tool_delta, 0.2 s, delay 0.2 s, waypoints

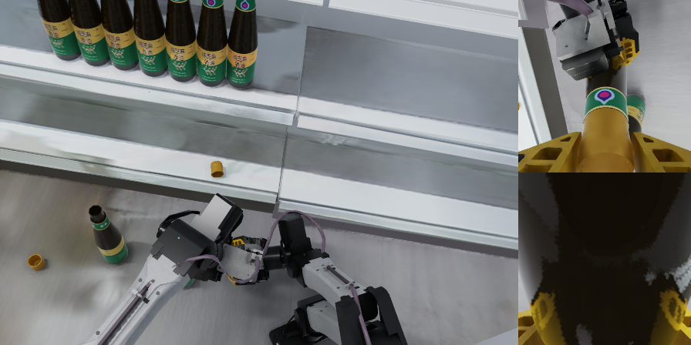R 28 1010 385, -91 41 2, -10 -28 96, 59. L -6 849 335, 20 93 30, -22 34 -91, 33. Camera 1108, 8 84 54, 100 -10 0

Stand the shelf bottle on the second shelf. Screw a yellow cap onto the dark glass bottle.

R500497501502501500459 L500501504500500488467
